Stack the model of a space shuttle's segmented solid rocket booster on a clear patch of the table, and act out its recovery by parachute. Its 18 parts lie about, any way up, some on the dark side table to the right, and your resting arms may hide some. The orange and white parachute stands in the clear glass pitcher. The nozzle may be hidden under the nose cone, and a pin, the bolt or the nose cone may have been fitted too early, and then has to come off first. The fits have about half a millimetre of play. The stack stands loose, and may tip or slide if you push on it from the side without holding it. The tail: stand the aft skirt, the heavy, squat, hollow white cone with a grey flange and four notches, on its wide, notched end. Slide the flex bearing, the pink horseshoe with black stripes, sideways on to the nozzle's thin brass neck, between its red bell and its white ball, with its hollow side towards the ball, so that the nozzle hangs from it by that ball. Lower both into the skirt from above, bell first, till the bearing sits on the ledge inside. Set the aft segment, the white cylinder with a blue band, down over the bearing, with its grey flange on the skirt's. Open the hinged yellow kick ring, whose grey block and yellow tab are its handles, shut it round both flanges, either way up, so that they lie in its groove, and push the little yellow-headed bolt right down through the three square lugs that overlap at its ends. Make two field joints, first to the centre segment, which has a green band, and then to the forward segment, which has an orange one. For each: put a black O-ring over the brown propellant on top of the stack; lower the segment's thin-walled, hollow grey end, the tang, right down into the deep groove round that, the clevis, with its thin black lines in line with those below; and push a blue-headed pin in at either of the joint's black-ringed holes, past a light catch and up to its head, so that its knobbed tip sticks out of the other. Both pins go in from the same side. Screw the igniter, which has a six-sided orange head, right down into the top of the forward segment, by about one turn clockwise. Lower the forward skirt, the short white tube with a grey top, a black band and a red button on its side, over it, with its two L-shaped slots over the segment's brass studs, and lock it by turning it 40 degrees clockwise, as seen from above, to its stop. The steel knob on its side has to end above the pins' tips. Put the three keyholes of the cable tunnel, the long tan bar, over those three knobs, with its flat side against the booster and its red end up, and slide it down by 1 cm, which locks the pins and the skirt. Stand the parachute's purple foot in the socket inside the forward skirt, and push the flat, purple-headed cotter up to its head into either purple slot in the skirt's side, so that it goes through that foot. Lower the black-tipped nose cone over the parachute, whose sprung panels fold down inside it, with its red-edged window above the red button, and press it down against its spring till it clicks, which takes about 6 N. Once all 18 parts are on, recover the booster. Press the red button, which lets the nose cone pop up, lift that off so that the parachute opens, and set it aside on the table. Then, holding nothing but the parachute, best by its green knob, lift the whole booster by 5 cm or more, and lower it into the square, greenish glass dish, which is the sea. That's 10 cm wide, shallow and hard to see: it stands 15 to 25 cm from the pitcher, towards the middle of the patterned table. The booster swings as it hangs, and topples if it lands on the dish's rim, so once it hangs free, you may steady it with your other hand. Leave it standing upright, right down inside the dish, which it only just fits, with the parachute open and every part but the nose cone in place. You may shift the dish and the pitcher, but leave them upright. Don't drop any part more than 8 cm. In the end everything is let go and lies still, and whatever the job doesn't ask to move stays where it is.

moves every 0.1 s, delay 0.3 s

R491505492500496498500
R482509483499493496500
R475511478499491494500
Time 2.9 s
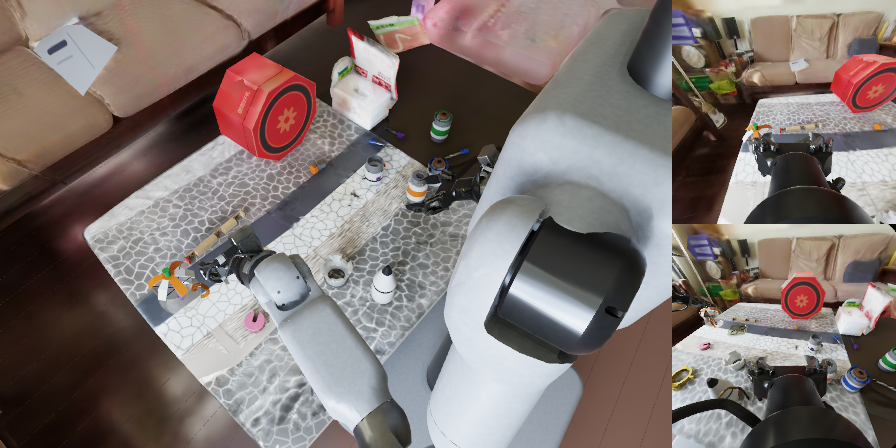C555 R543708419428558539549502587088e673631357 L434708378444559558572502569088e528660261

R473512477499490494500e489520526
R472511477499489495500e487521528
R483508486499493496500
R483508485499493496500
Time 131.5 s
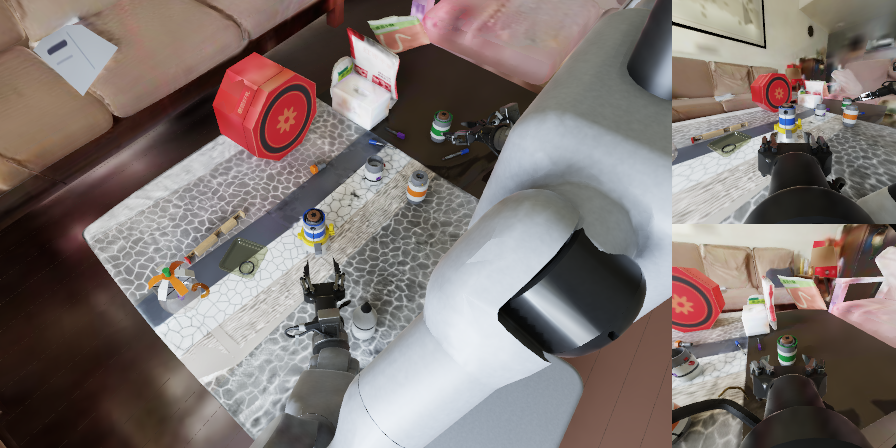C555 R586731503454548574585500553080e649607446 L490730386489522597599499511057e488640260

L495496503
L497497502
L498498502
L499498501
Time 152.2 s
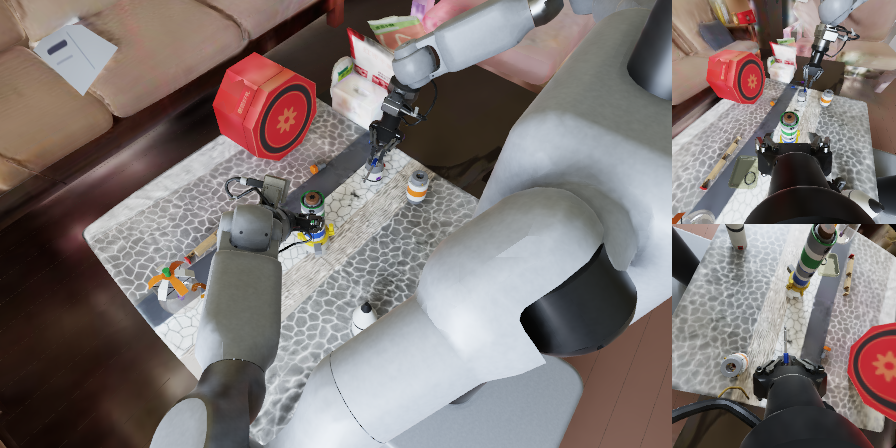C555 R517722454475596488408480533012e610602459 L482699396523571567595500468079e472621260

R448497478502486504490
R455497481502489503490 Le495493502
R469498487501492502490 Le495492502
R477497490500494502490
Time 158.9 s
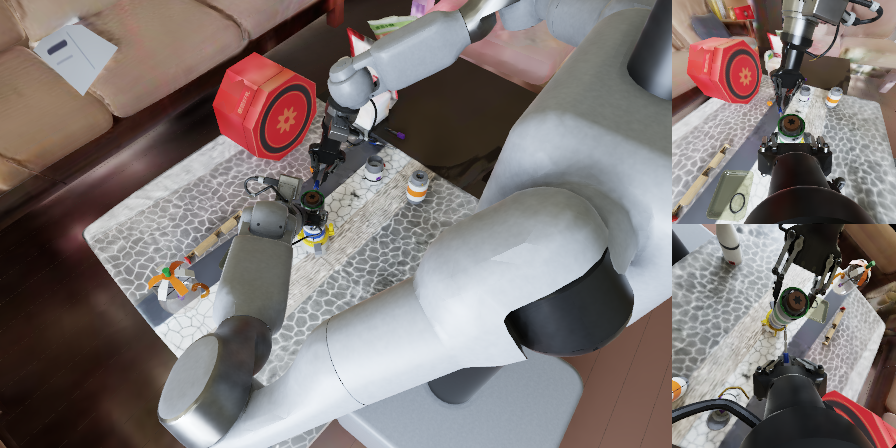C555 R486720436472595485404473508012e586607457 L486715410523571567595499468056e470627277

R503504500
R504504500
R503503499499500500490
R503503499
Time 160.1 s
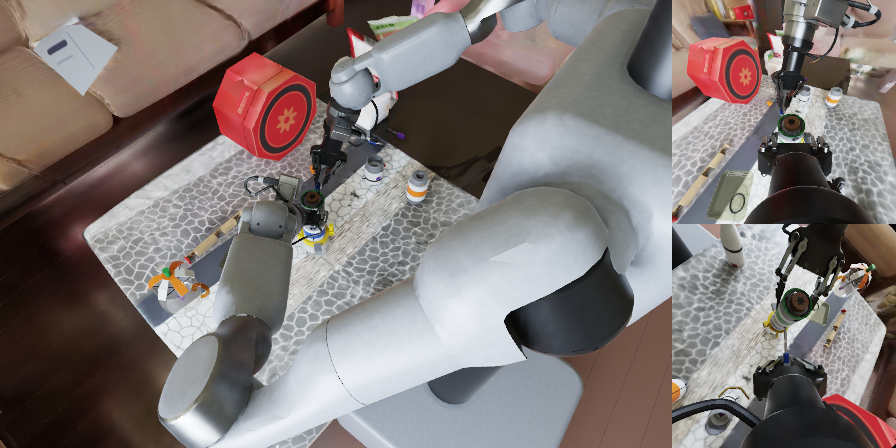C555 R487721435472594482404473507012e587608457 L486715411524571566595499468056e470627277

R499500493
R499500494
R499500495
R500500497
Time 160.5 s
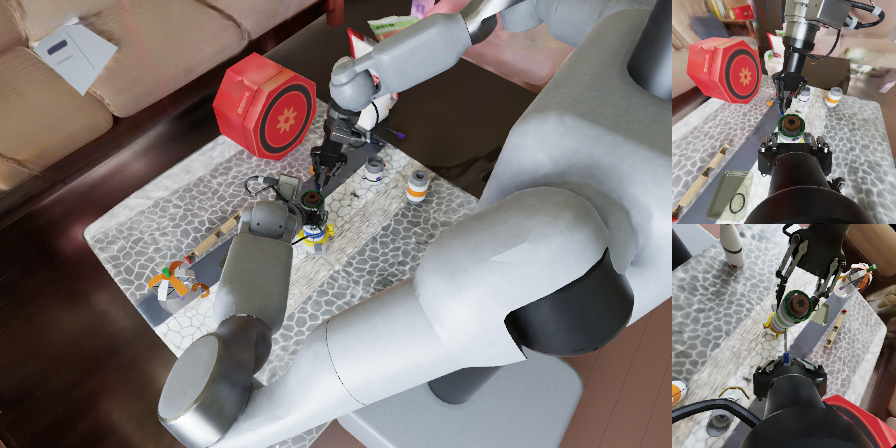C555 R487721434472595483404473508012e587608457 L486715411524571566595499468056e470627277

R500500497
R500500498
hold
hold
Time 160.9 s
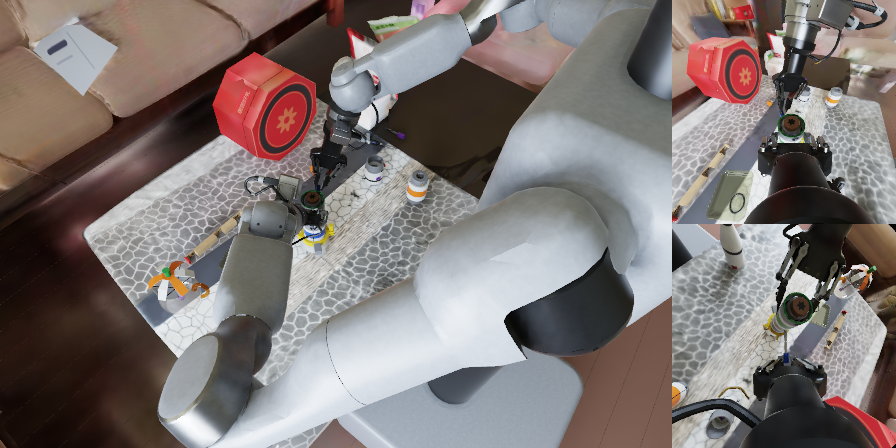C555 R487721432472594482404473507012e586608456 L486715411524571566595499468056e470627277

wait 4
R500501500
R499501500
R499501497
R499501494
R499501495
R499501492
R499501490
R499501489
R499501487
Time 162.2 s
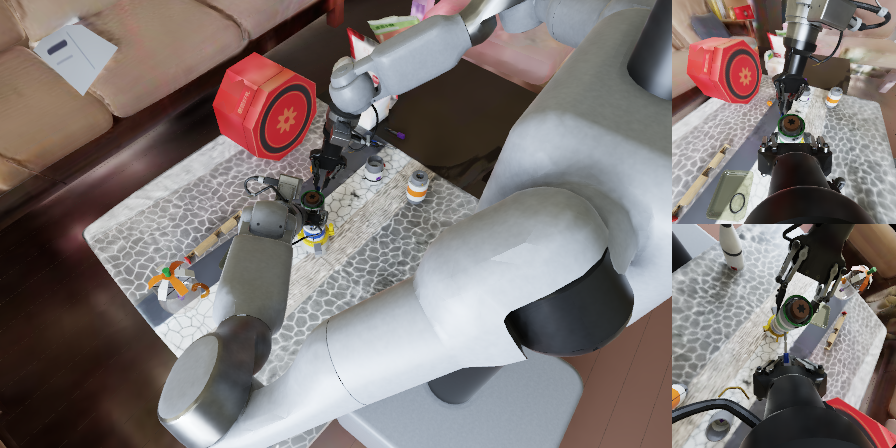C555 R487721432472595483404473508012e586608456 L486715411524571566595499468056e470627277

R499501484
R499501484
R500500500500500500490
R500500500 L500500500
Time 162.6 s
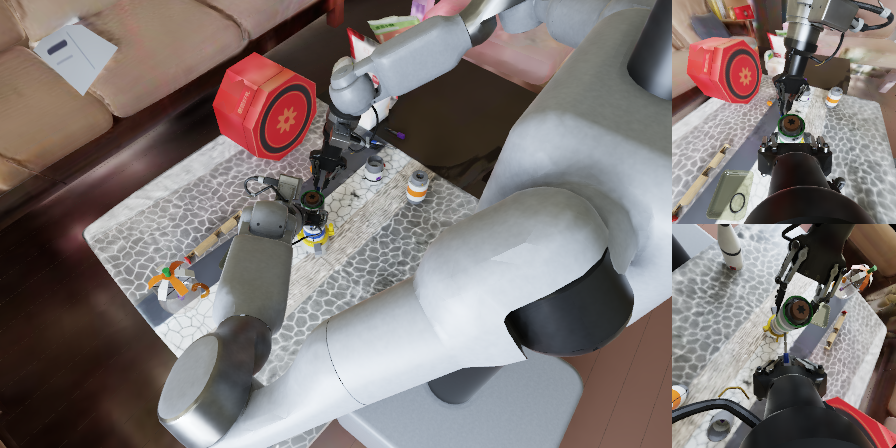C555 R487721432472595484404473508012e586608456 L486715410524571566595499468056e470627277

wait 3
R501501500
hold
hold
R501501498
R501501496
R501501494
R500501491
R500501490
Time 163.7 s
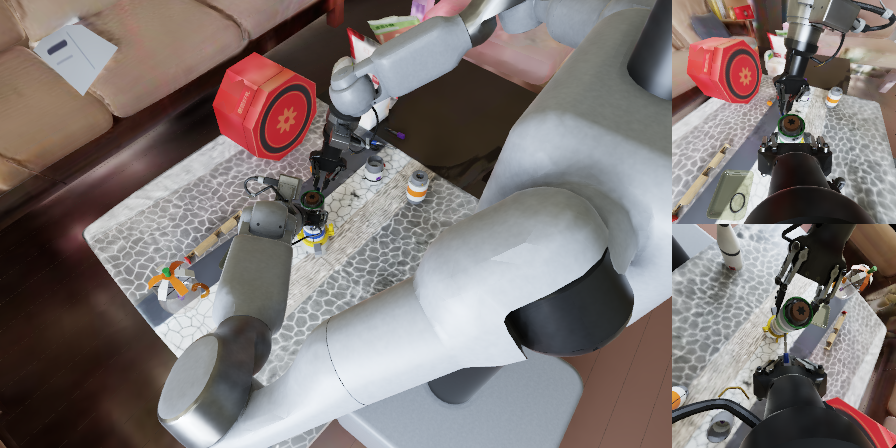C555 R487721431472595485404473509012e586608456 L486715410524571566595499468056e470627277

R500501487
R500501484 Le497496502
R499501483 Le496495502
R499501480
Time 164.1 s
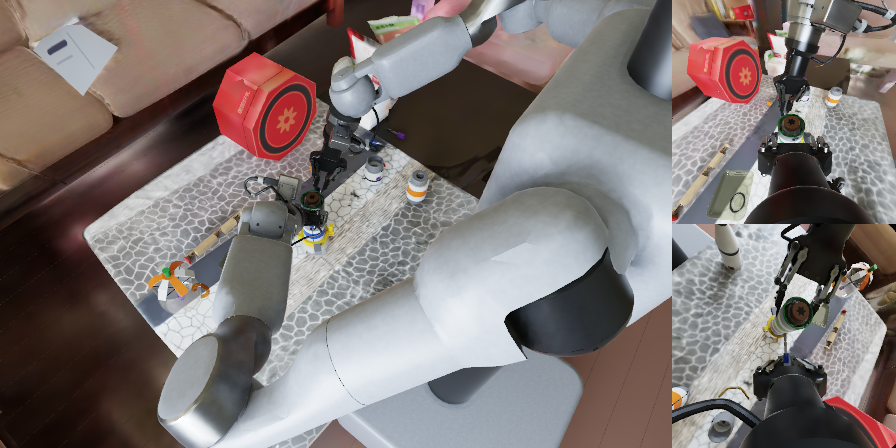C555 R487721431472595486404473510012e586608456 L486715410524571566595498468056e469626277

R500500500500500500490 L500500500
hold
hold
hold
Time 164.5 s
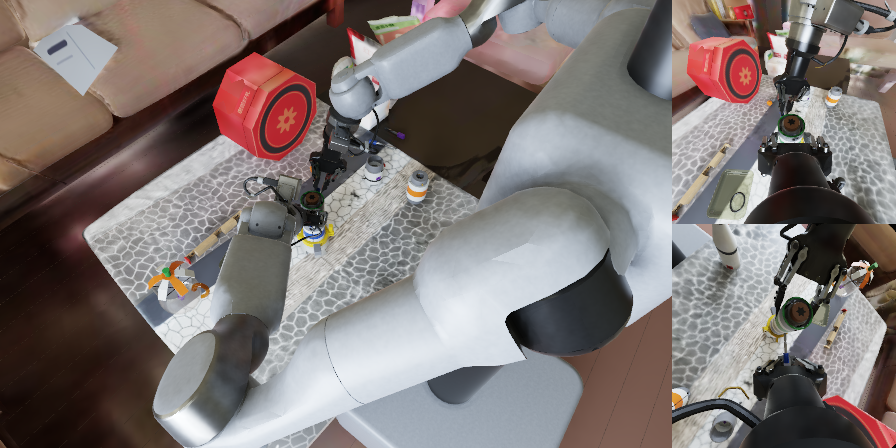C555 R487721431472595487404473510012e586608456 L486715410524571566595498468056e469626277

hold
R500500499
R499501500498499500490
R499501501498498500490
R499501502498498500490
R499501503498498500490
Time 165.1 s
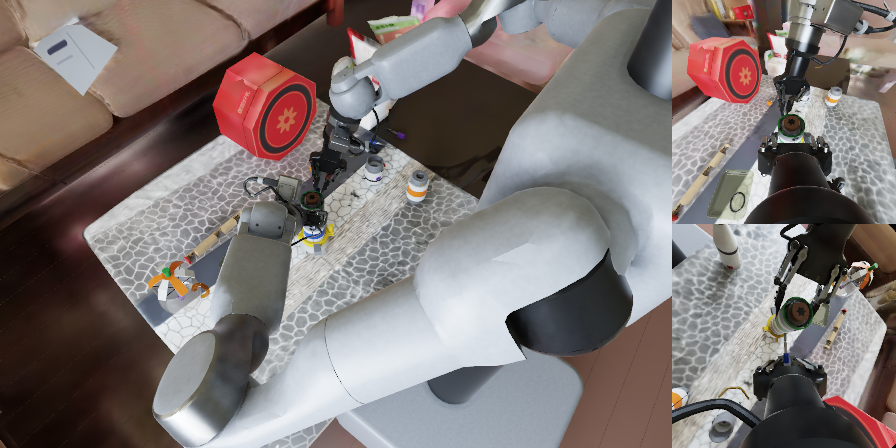C555 R487722431472595485404473509012e586608456 L486715410524571566595499468056e469625277

R499501504
R499501504
R499501504
R499501504
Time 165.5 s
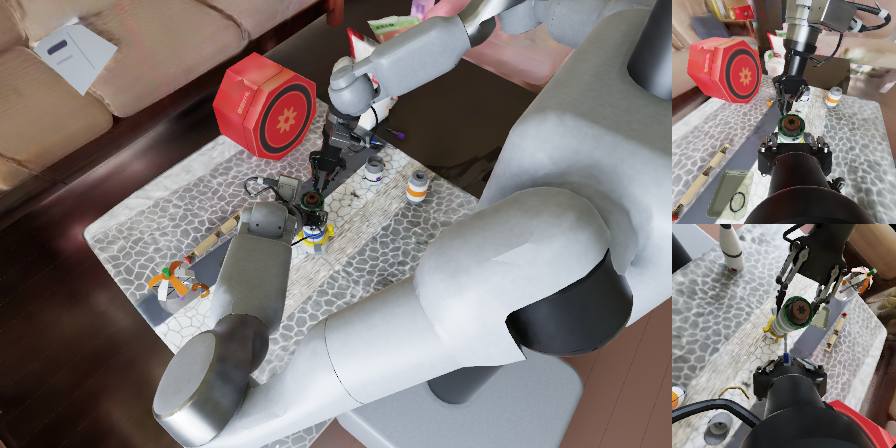C555 R487722431472594482404473507012e586608456 L486715410524571567595499468056e469625277

R499501504
R499501504
R500501504
R500501504
R500501504
R500501504
R500501504
R500501504
R500501504
R500500504
R500499504502501500490
R500499504503501500490
R500498504504501500490
R501498504504501500490
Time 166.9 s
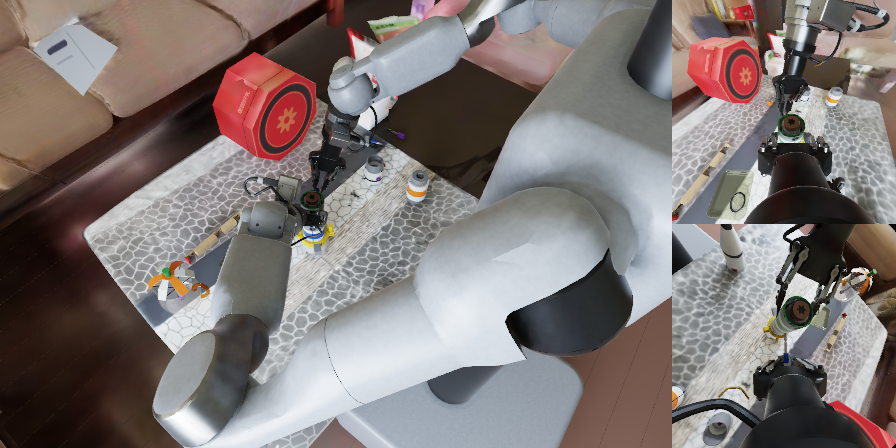C555 R487722431472594482404473507012e586608456 L486715410523571566595499468056e469625277

R501497504503501500490
R501497504503501500490
R500497504503501500490
R500497503
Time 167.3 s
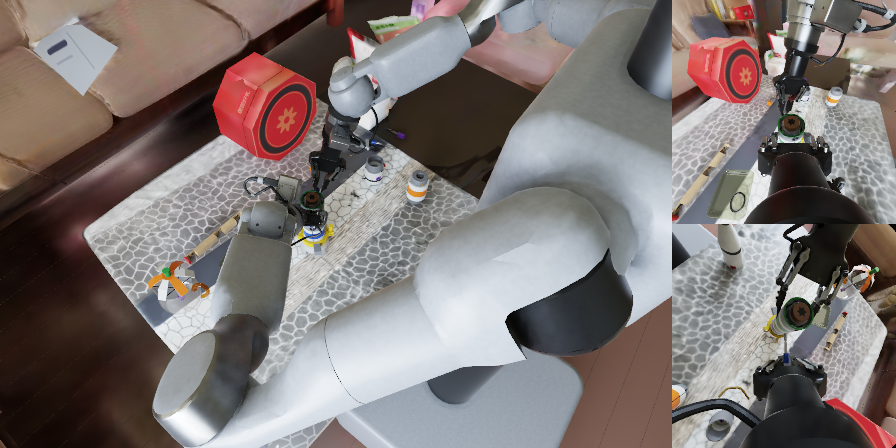C555 R487721431472595486404473507012e586608456 L486715410524571566595499468056e469625277

R500498503
R499498501
R499498500
R499498498
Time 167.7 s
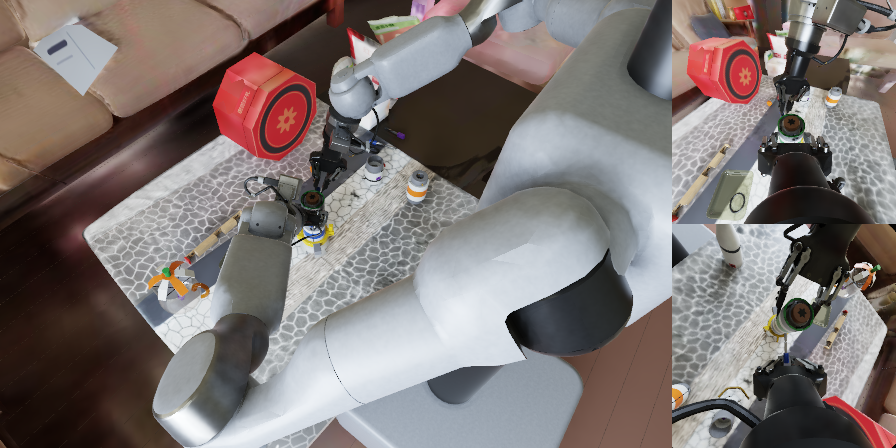C555 R487721431472595488404473507012e586608456 L486714410524571566595499468056e469625277

R499498496
R498498494
R500500500
hold
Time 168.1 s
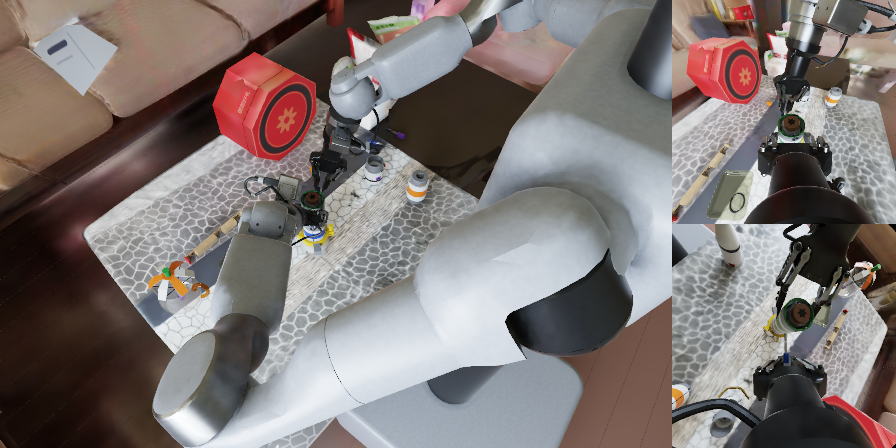C555 R487721431472595489404473508012e586608456 L486714410524571566595499468056e469625277

hold
hold
hold
R500500501
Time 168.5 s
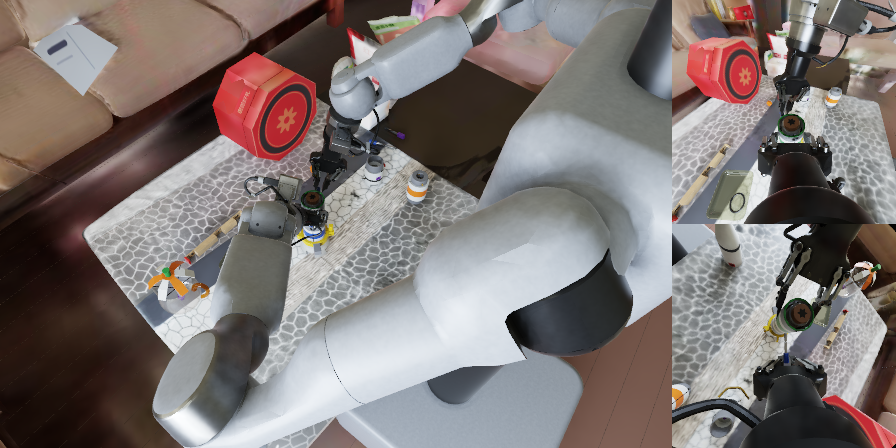C555 R487721431472595489404473507012e586608456 L486714410524571566595499468056e469625277

R500501502
R500501503499500500490
R500502504499499500490
R501502505
R501502506499500500490
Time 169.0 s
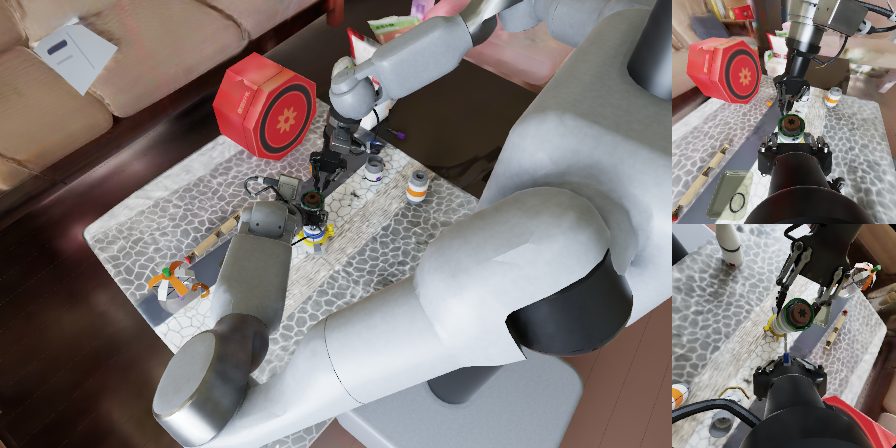C555 R487721431472595487404473506013e586608456 L486714410524571566595498468056e469625277

R501502505
R501501505
R501501505
R501501505
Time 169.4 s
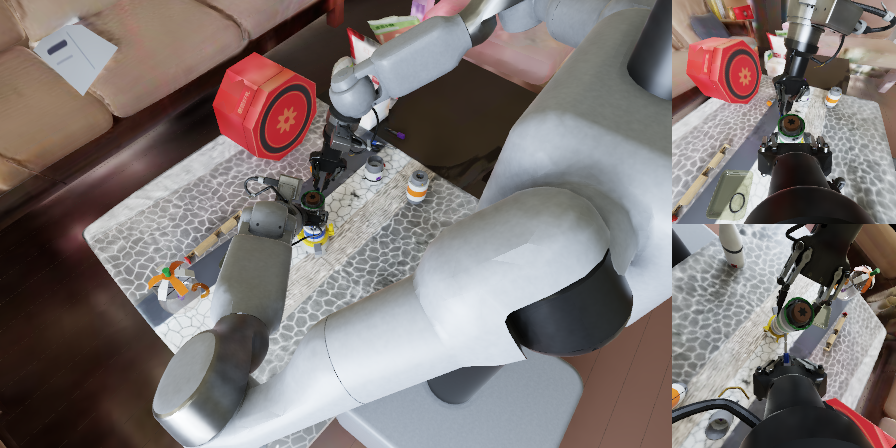C555 R487721431472595485404472506013e586608456 L486715410524571566595498468056e469625277

R501501505
R501501505
R502501505
R501501505
R501501504
R501501504
R501501504
R501501504
R502501504
R501501504
R501501503
R501501503
R501501503
R501501503
R501501503
R501501503
R501501502
R501500501
R501500499
R500500498
R500500496
R501500495
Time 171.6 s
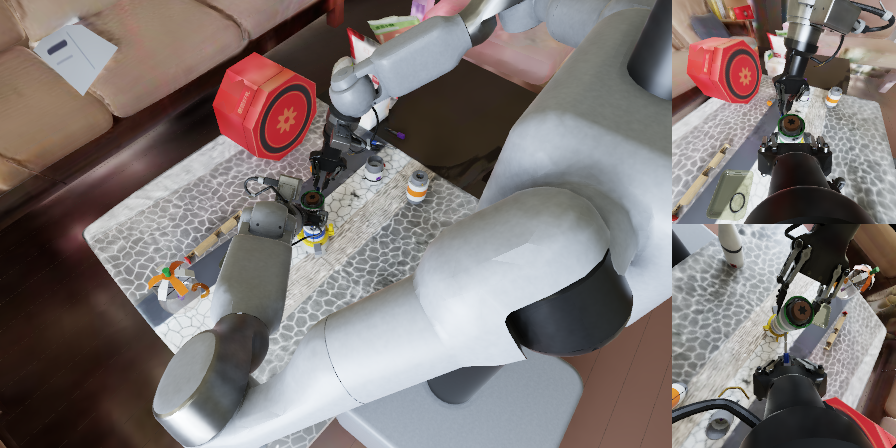C555 R487721431472595486404473506013e586608456 L486715410524571566595499468056e469625277

R501500494
R500500493
R499500492
R499500491
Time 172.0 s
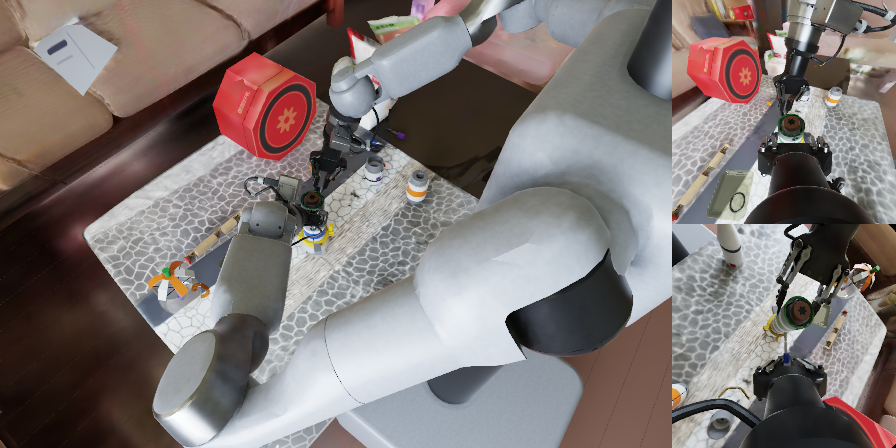C555 R487721431472595487404473507013e586608456 L486715410524571566595499468056e469625277

R499500490
R499500489
R499500488
R499500485
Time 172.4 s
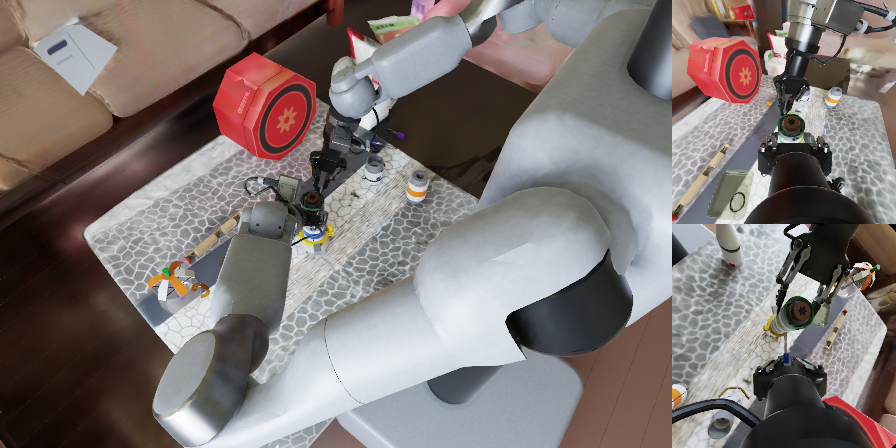C555 R487721431472595487404473507012e586608456 L486715410524571566595499468056e469625277

R499500482 Le497496502
R499500481 Le497495502
R499500479498497500490
R498500477498497500490
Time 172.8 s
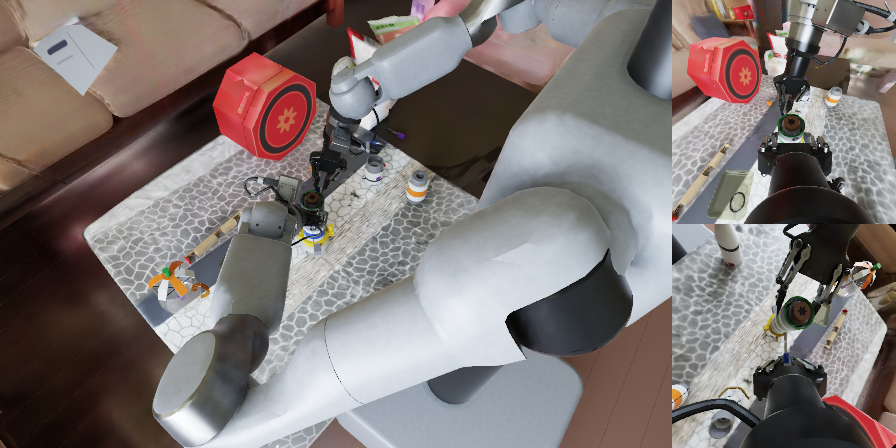C555 R487721431472595489404473508012e586608456 L486715410524571566595498468056e469625277

R498500476498497500490
R499500474497497500490
R500500500500500500490 L500500500
hold
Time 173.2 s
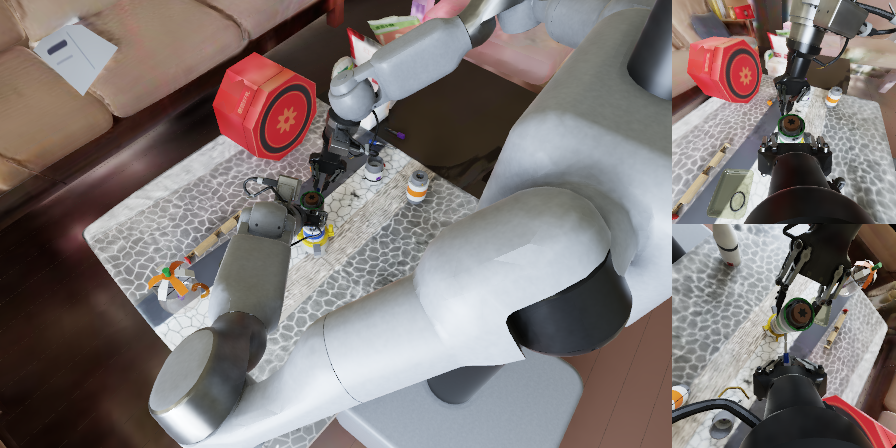C555 R487721431472596490404473508012e585608456 L486715410524571566595498468056e468624277

R500500498
R500500497
R500500497
R499500498
R499500498500498500490
R499500498500497500490
R498500498500497500490
R499500498500497500490
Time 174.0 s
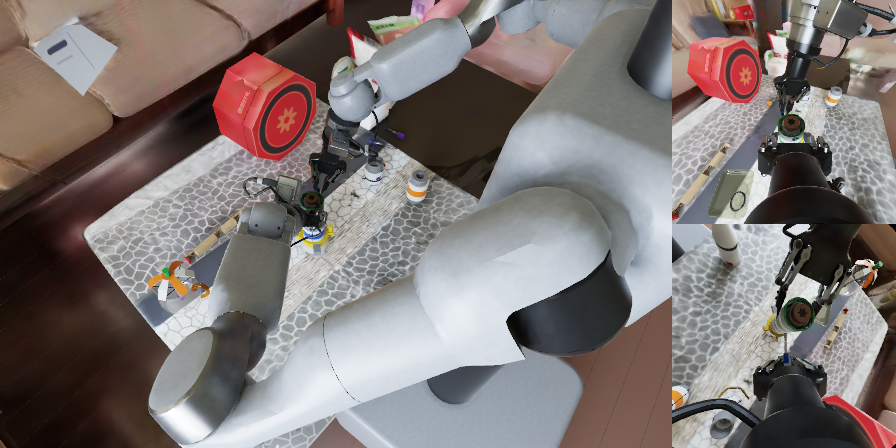C555 R487721431472596490404473508012e585608456 L486715410524571566595499468056e468624277

R499499498500497500490
R499499498500497500490
R499500498500496500490
R499500497
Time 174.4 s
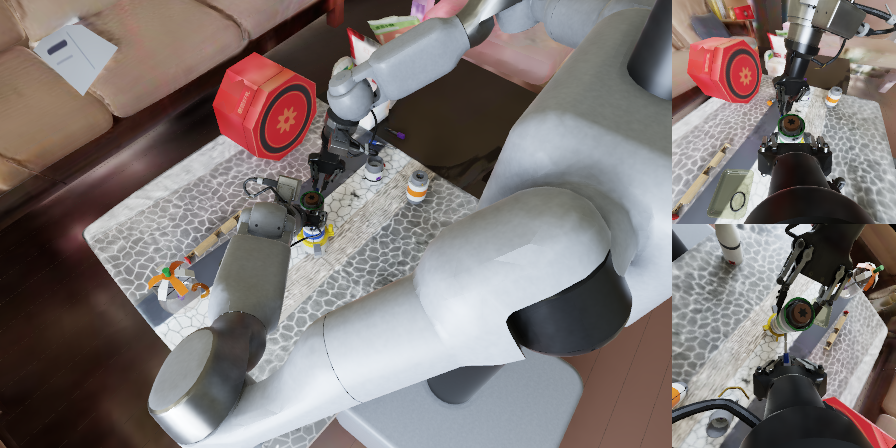C555 R486721431472596489404473504013e584608456 L486715410524571566595498468056e468624277

R499499496
R500499495
R500500494
R499500494
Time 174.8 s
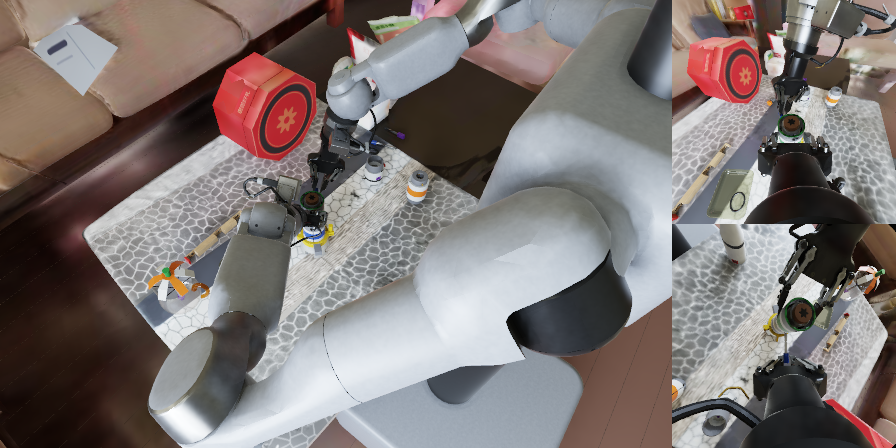C555 R486721431473596489404473502012e584608456 L486715410524571566595498468056e468624277

R499500495
R499500495
R500500494
R500500495
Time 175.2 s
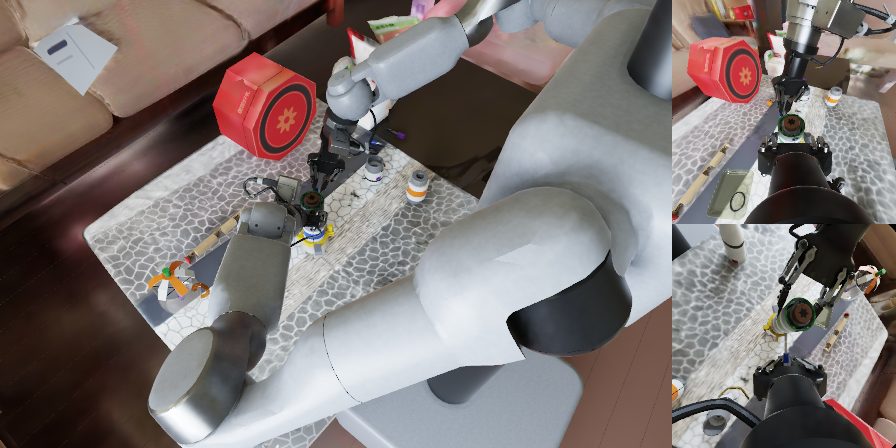C555 R486721431473596489404473502012e584608456 L486715410524571566595499468056e468624277

R499500495
R499500495
R500500494
R500499495
R499499495
R500500494
R500500495
R499499495
R499499495
R500500495
R500500494
R499499495
R499499495
R500500495
R500500495
R499499495
R499499495
R500500495
R500500495
R499499495
R499499495
R500500495
R500500495
R499499495
R500499493
R500500492
R500500492499500500490
R500500491
R500500490
R500500489
R500500488
R500500487497499500490
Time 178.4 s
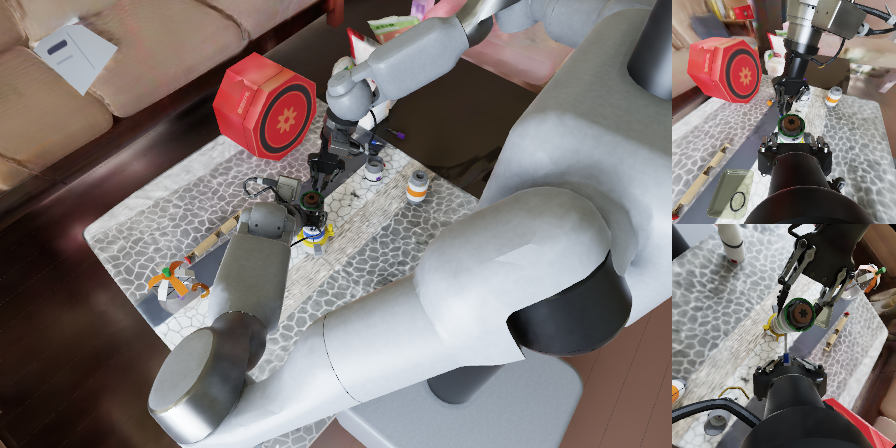C555 R486721431473596490404473503012e584608456 L486715410524571566595499468056e468624277

R500500487497499500490
R499500487
R499500488
R499499488
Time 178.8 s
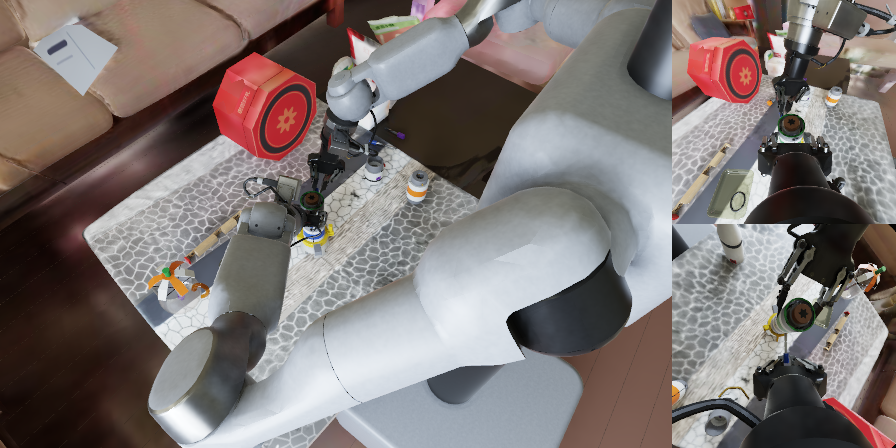C555 R486721431473596490404473504012e584608456 L486715410524571566595499468056e468624277

R499499488
R499499488
R499499488
R499499488
R500499489
R500499490499499500490
R500499491
R500499491500500500490 L500500500500498500490
R500499491
R500499491
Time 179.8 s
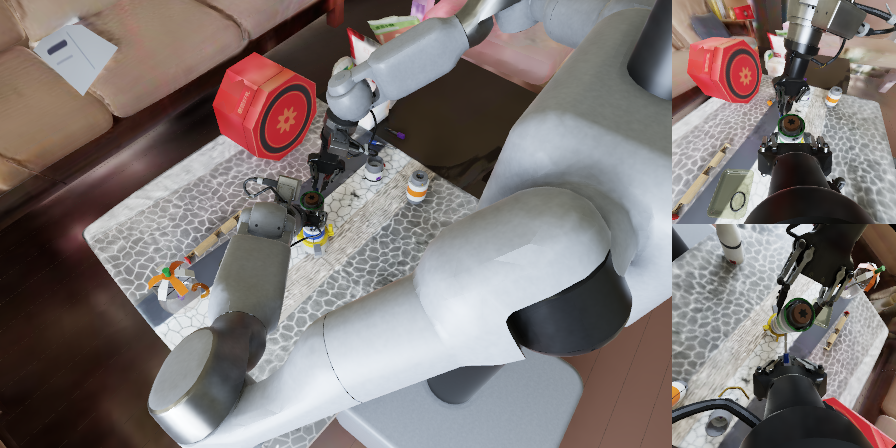C555 R486721431473596490404473504012e584608456 L486715410524571566595499468056e468624277

R500500491 L500500500500498499490
R500500491
R500500491 L500500500500498500490
R500500491
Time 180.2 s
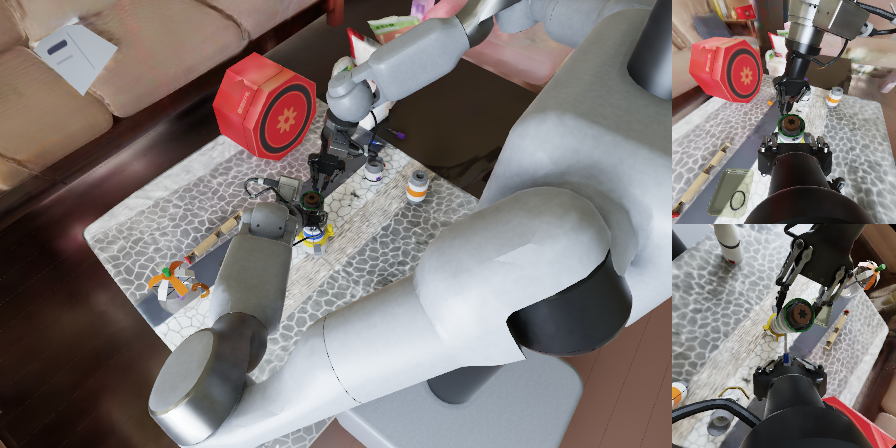C555 R486721431473596491404473505012e584608456 L486715410522571567595498470056e468624277

R500500491
R500500492
R500500492
R500500491
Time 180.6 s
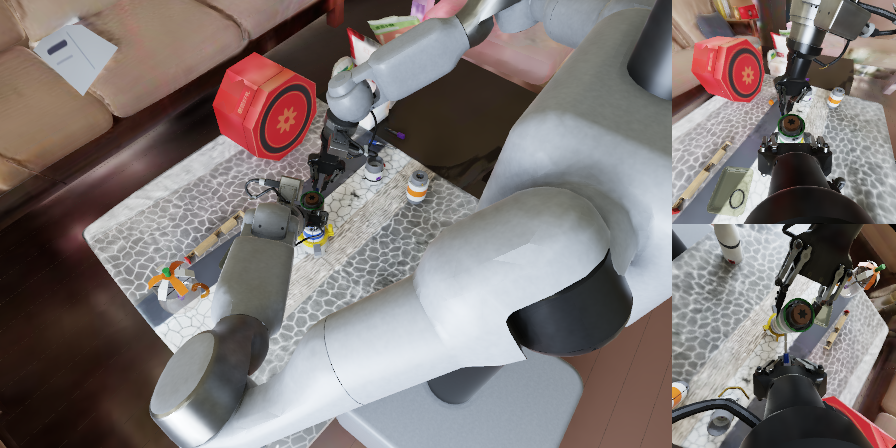C555 R486721431473596491404473505012e584608456 L486715410521571567596499471056e469625277

R500500491
R500500492
R500500492
R500500491
R500500493
R500500494
R500500494
R500500494 L500500500500501500490
R501500494 L500500500500502500490
R501500494 L500500500500502499490
R501500494499500500490 L500500501500503499490
R501500494 L500500501500503500490
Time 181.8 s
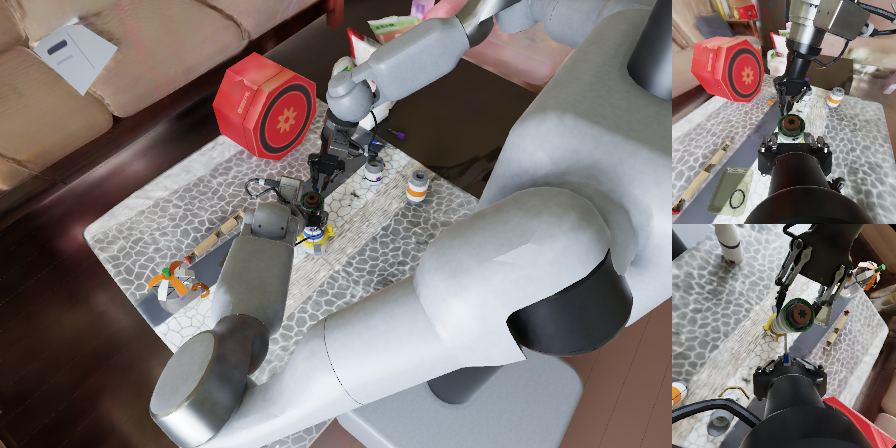C555 R486721430473596491404473505012e584608456 L486715410522571567595499470056e468624277

R501500494 L500500500500503500490
R501500494 L501500500
R501500494 L501500501500503500490
R501500495499500500490 L501500501500503500490
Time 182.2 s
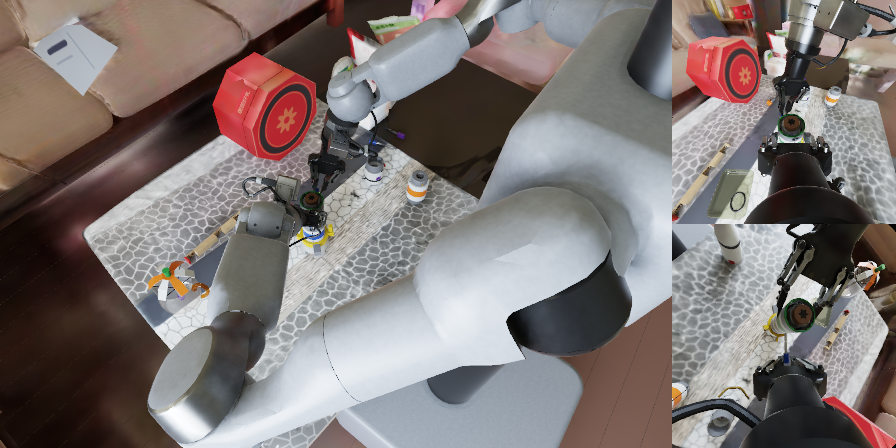C555 R486721430473596491404473505012e584608456 L486715410525571566594498466056e468624278

R500500495
R500500496
R500500496
R500500496
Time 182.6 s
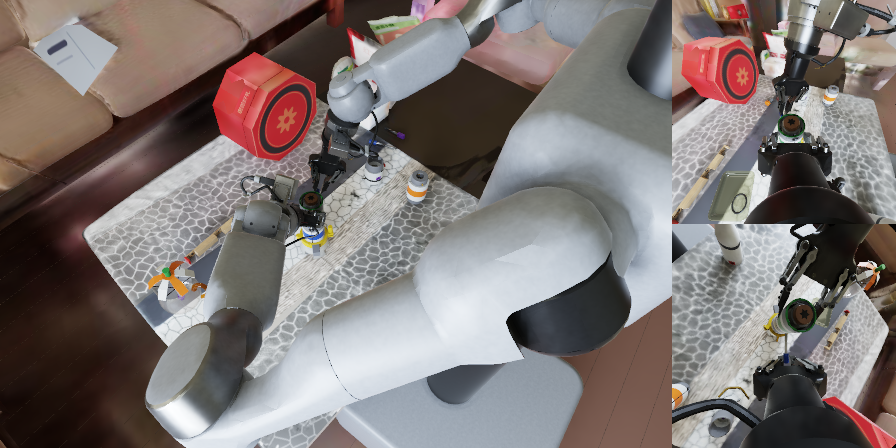C555 R487721430473596491404473506012e584608456 L486715409527571565593498464056e467623278

R500500496
R500500496
R500500496
R500500496
R500500497
R500500498 L501500501500499500490
R500500499 L501500501500498500490
R500500500 L501500501500497500490
L501500501501498500525
L501500501501499500525
L501500500500500500522
